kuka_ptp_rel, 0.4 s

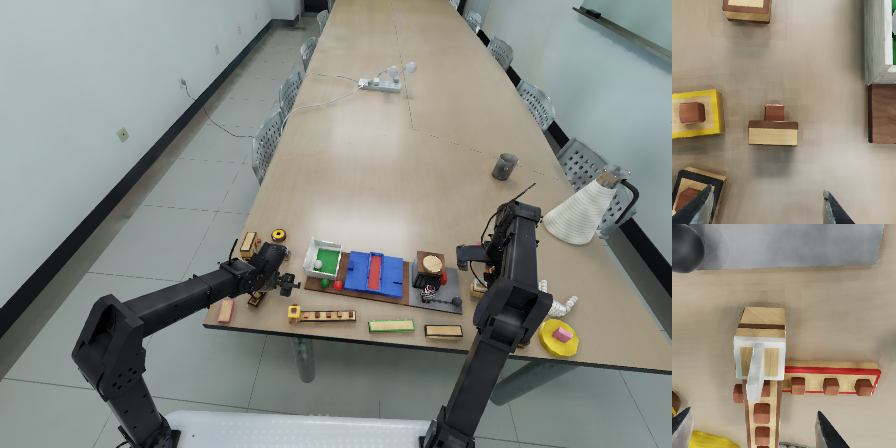R joints -24 130 129 -85 8 -101, 401 -511 111, -2 -14 -99, 97 -23 1, 60. L joints -33 103 73 -31 -12 -18, 384 100 68, 49 -8 -87, -18 -98 -1, 54. Camera -64 -69 820, 67 0 -74, 2 -100 2

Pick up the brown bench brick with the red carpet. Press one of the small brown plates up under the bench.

R: PTP_REL {A1 -0.24, A2 -0.71, A3 -4.02, A4 3.33, A5 -0.06, A6 -0.31}
R: GRIP(58.5)
L: PTP_REL {A1 0.00, A2 0.00, A3 0.05, A4 0.00, A5 -0.04, A6 0.00}
L: GRIP(53.1)
